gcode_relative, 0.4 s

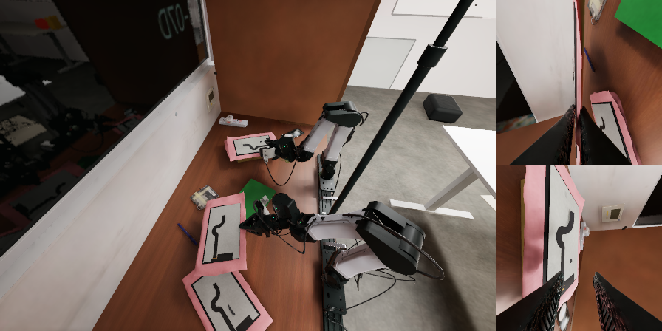R 335 -333 126, 74 -61 -27, 14 -25 96, 40. L 348 170 148, 92 16 -36, -36 -5 -93, 6. Camera 257 492 835, 15 -67 -73, -98 -21 0

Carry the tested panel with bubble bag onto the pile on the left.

T1 G91 G1 X9.7 Y42.5 Z-18.8 A-0.3 B-0.1 C-0.3 S40.0
T2 G91 G1 X-15.5 Y105.2 Z-14.5 A0.0 B-1.8 C23.8 S0.0
